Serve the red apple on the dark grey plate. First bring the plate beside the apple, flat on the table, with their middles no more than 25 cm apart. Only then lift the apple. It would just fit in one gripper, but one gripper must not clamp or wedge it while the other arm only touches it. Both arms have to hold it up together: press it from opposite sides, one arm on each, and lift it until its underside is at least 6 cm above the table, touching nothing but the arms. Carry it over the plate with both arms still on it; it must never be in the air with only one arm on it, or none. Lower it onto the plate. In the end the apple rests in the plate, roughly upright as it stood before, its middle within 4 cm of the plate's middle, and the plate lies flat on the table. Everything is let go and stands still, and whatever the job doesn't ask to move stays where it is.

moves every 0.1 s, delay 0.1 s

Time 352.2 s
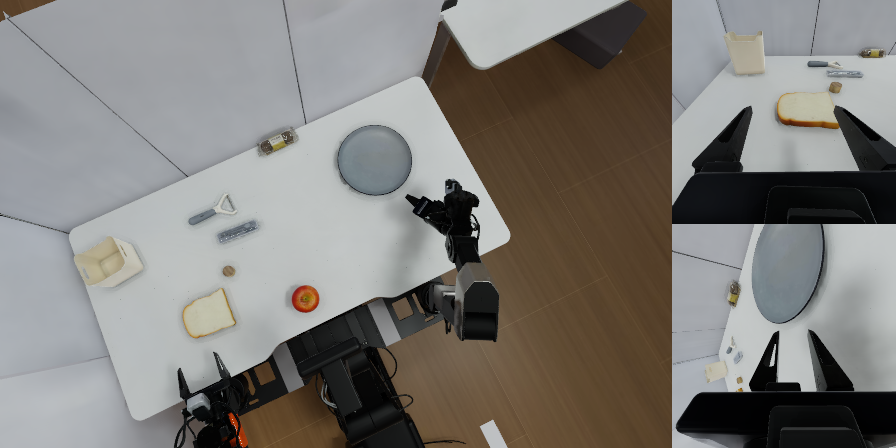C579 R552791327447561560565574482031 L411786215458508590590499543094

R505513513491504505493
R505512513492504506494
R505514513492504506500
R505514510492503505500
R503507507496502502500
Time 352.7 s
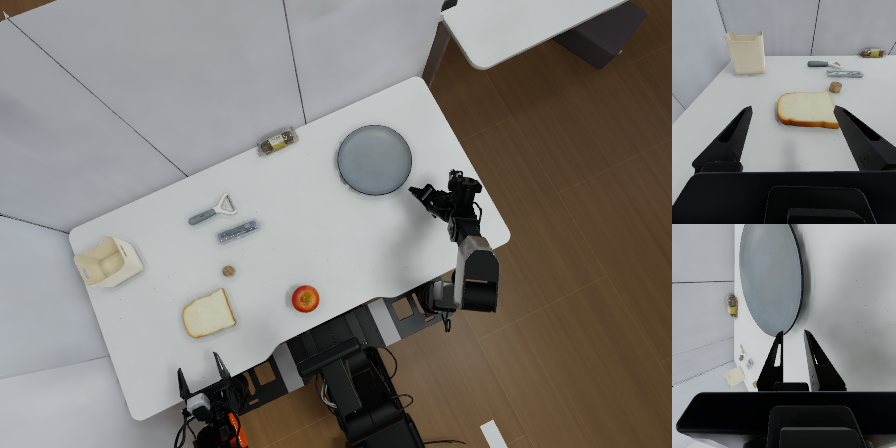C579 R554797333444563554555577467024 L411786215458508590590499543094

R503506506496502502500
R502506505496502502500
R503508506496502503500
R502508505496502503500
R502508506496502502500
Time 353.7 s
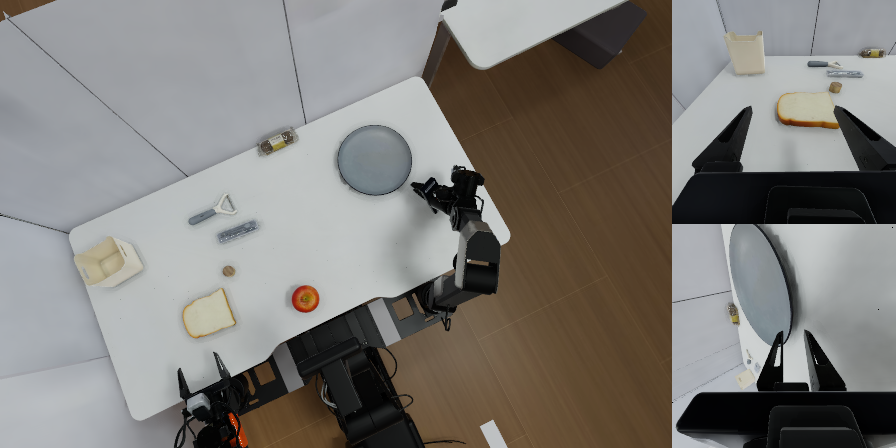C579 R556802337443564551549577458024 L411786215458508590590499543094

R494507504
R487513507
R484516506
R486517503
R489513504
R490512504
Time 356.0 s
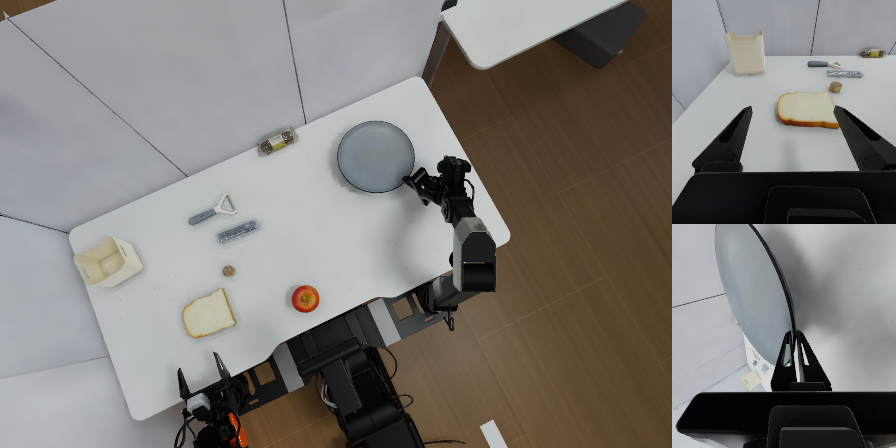C579 R549796341444567548549574454006 L411786215458508590590499543094

R499490505504500501495
R499490505504499501495
R499490505504499501495
R499491504503500500495
R500495502
R500497501
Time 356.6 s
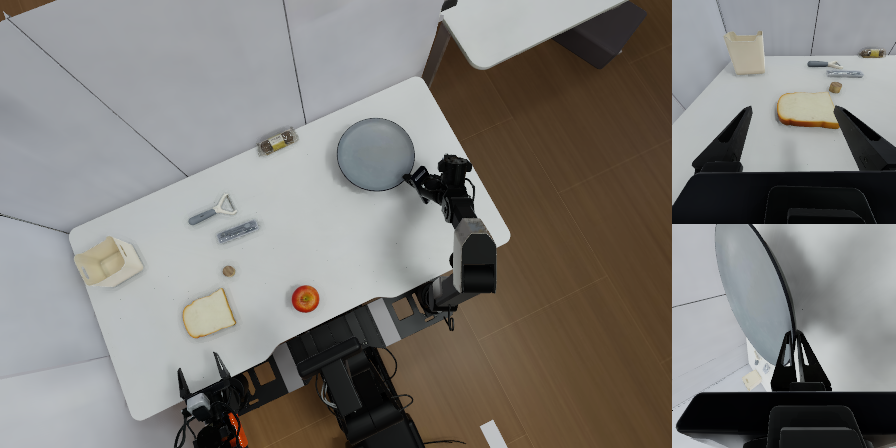C579 R548794342443566550548576456006 L411786215458508590590499543094

hold
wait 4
R495500491500495501495
R490500483500490501495
R485501474500485500495
R483503469499483500495
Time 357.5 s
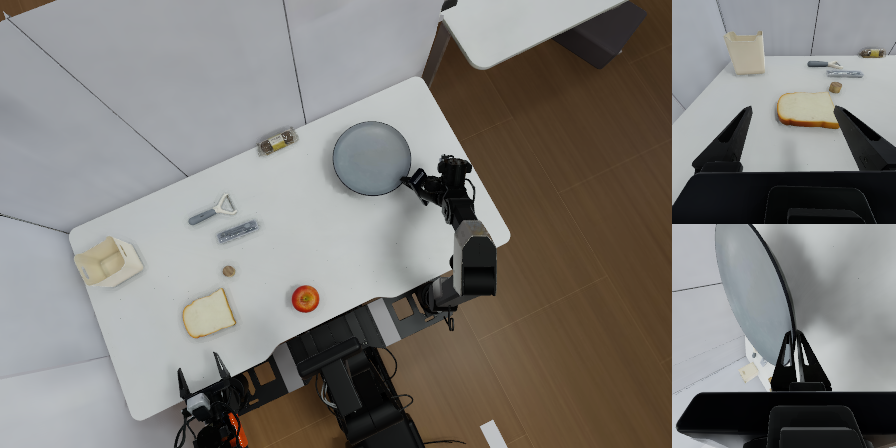C579 R546793338438564545552577462006 L411786215458508590590499543094

R482503466498482500495
R483503466498482500495
R482503467498482501495
R482502467498482501495
R482504467498482500495
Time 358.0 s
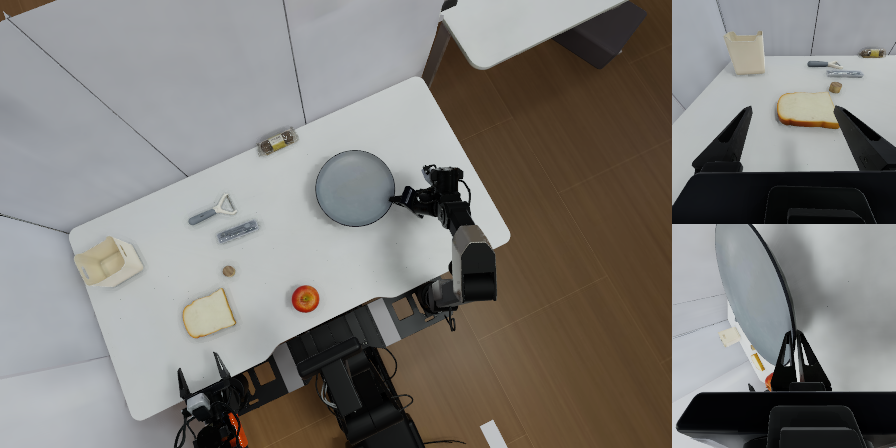C579 R537794323427564524561576480006 L411786215458508590590499543094

R482506467498482500495
R482509468498483501495
R483512468497484501495
R486518470496485500495
R489522474496487500495
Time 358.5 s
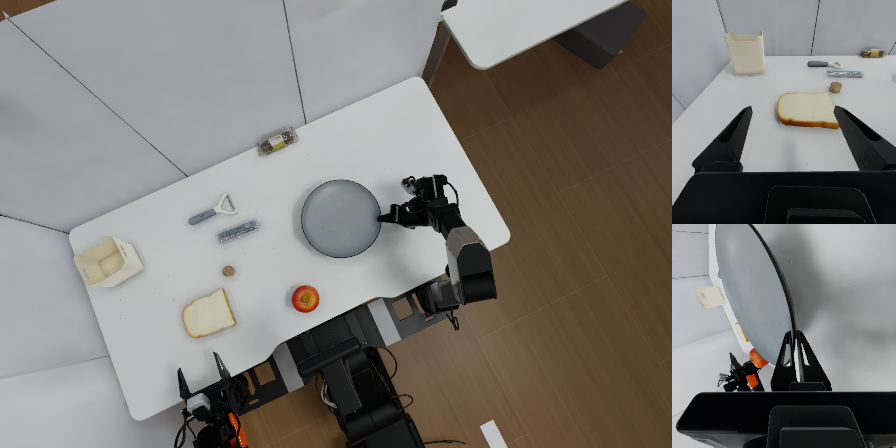C579 R529796310423564503564577501006 L411786215458508590590499543094

R494517482496493499495
R497518488496496499495
R498518493497497500495
R499519492496498500495
R500515492496499500495
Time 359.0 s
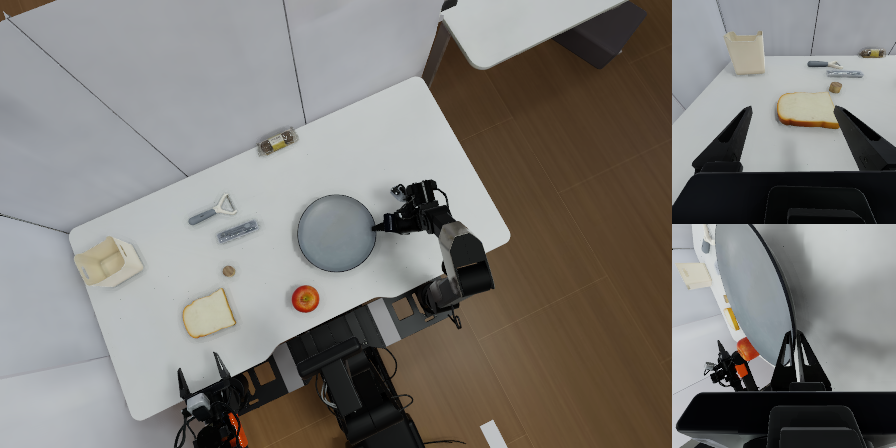C579 R526802305423564495564577507006 L411786215458508590590499543094

R500512493497499500495
R500511495
R500512494497499500495
R501512494497500500495
R501511494496500500495
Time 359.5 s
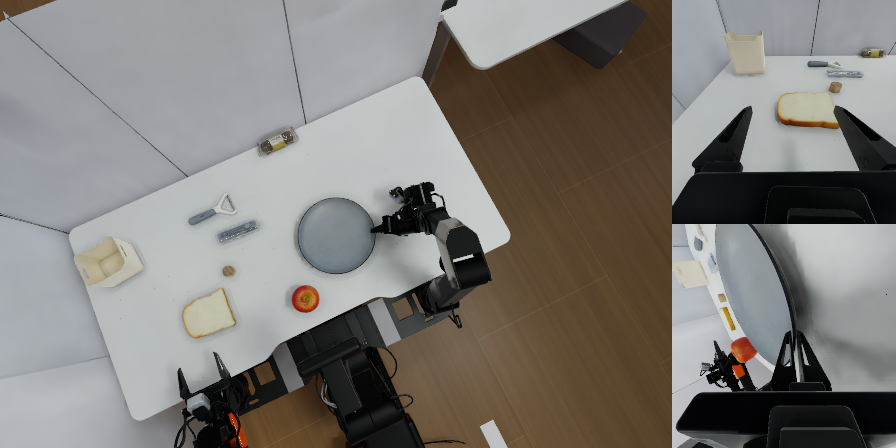C579 R526807304423564494564577508006 L411786215458508590590499543094

R501510494496500499495
R501508495497500499517
R501507495497500500517
R501507495497500499512
R503507494496500498500
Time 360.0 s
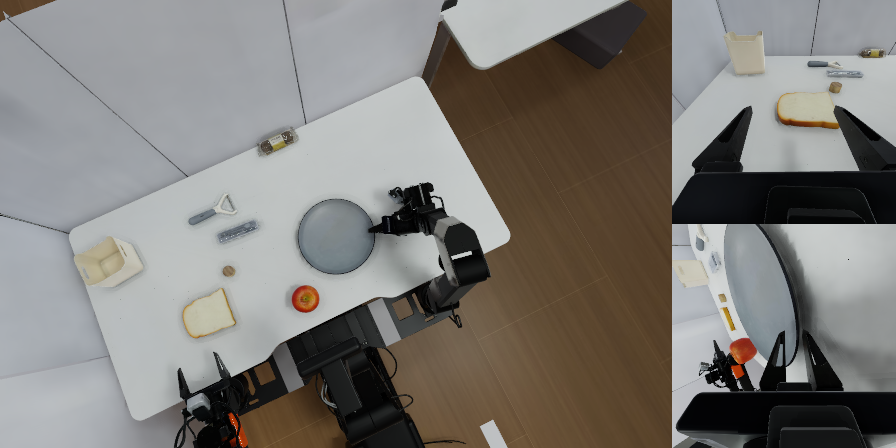C579 R525808305422563494562578509021 L411786215458508590590499543094

R503507493496500498500
R503507494496500498500
R503507495496500498500
R503506495497500498500
R502504497
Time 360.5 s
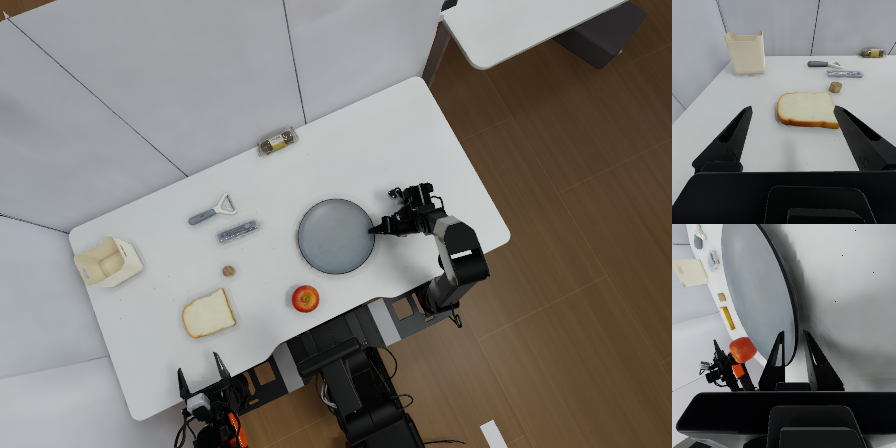C579 R525809304422563493562578508021 L411786215458508590590499543094

R501502498
hold
hold
R508493501 L504499503497504501500
R516486501 L508498506494507502500
R511480501504497501500 L512498510490511502491
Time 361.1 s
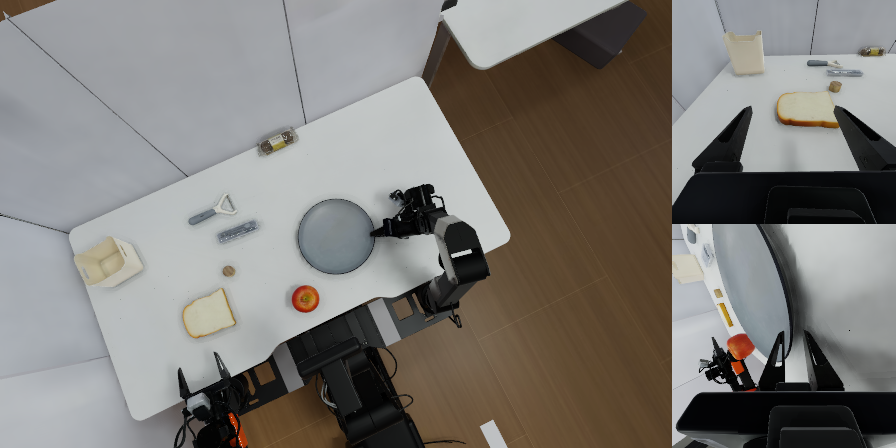C579 R528809302424564490564577506021 L411786215460509591591501540094

R503476499510492503500 L513498512488512502491
R495476494514488504500 L515499514487514502489
R490478491514487504500 L514500514487514502493
R487481488515485505500 L514500514487515503491
R486484487515485505500 L516500515488516503494
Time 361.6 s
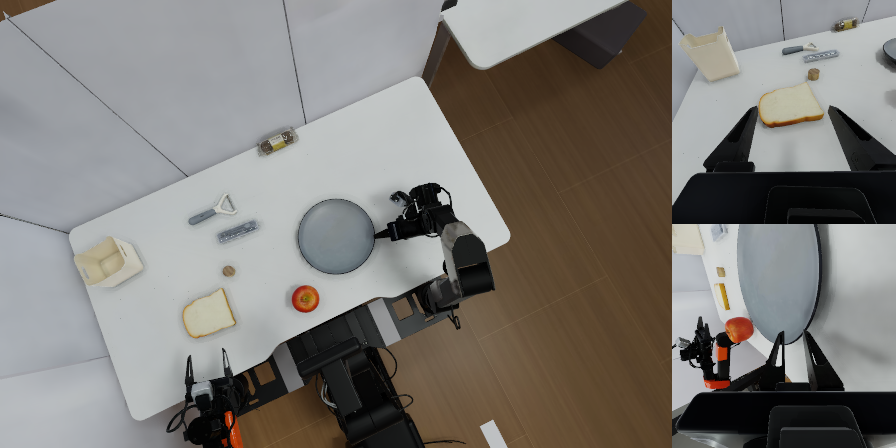C579 R528801299423562488557576530021 L418784221479523595598512519080

R486487486514485504500 L517501515488516502491
R485489485515485505500 L516502515488515502493
R485492485515485505500 L517502515489516502491
R485495484515484505500 L518503515489516502494
R485498482514484504500 L517504515489516502491
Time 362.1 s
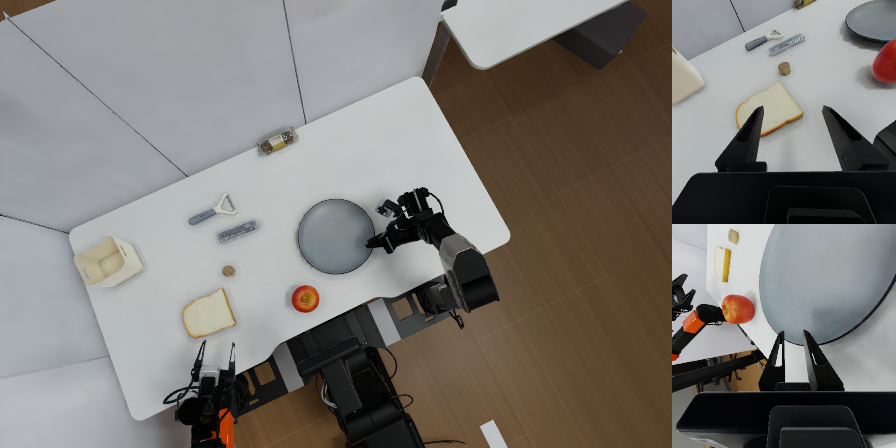C579 R521796293422560483540569561021 L426784228503538592598517490067

R485499482514485504500 L518504515490517502493
R485499482515485504500 L516505515490515501490
R486499482515484505500 L517506515490515501493
R486499482514484505500 L520507515490517501490
R486500483514485504500 L521509515490517501493
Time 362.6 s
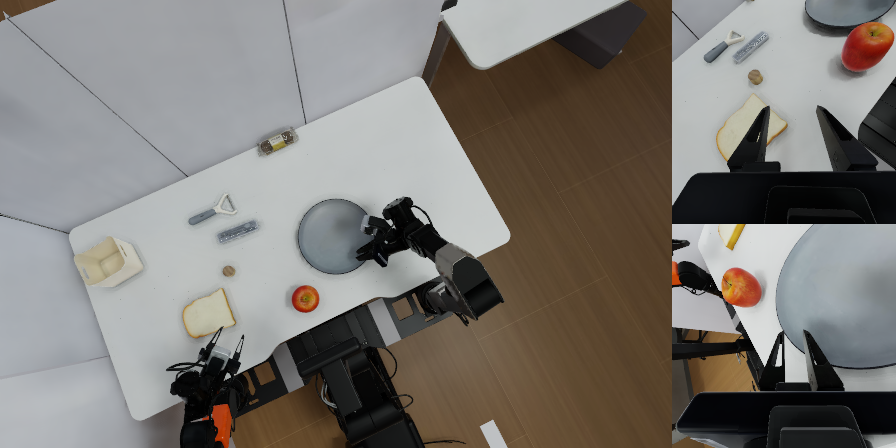C579 R514796285423559477516553583021 L435784235526550582590518461052

R485500483514485504500 L520510515491517501490
R485500482514484505500 L521511514491518501493
R485500482514484505500 L521512513491517500490
R486500482514484504500 L522513513491517499493
R485500482514484504500 L523515512492517499490
